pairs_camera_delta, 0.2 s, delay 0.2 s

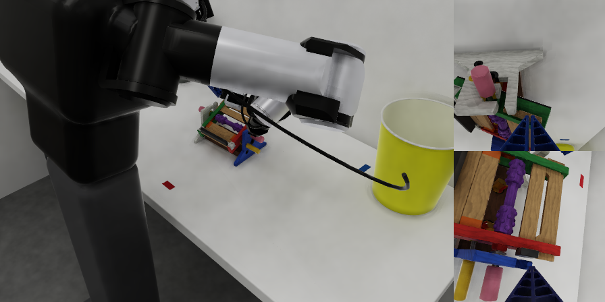R 82 -88 1236, -19 8 98, 37 -92 15, 0. L -26 -172 1358, 31 89 34, 68 -46 57, 4. Camera 822, -1 -78 -62

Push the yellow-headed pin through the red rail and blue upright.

R: position x=+1 y=+5 z=+6 rotation rx=+0.4 ry=-0.8 rz=-0.1 | L: position x=+3 y=+3 z=+4 rotation rx=-0.2 ry=+0.1 rz=-0.5 grip=-1
